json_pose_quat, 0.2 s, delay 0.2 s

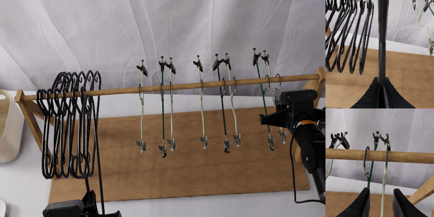R 526 -217 353, 90 16 -41, 17 -99 0, 25. L 245 257 320, 92 12 -38, 17 -98 11, 3. Camera 10 -1 1075, 55 12 -83, 10 -99 -8
{"right": {"position": [0.526, -0.217, 0.353], "rotation": [0.046, -0.837, -0.073, -0.541], "gripper": 0.025}, "left": {"position": [0.245, 0.257, 0.320], "rotation": [0.005, -0.824, -0.103, -0.557], "gripper": 0.003}}

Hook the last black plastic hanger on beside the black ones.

{"right": {"position": [0.531, -0.221, 0.352], "rotation": [0.046, -0.835, -0.071, -0.544], "gripper": 0.026}, "left": {"position": [0.269, 0.263, 0.299], "rotation": [0.043, -0.865, -0.084, -0.494], "gripper": 0.000}}
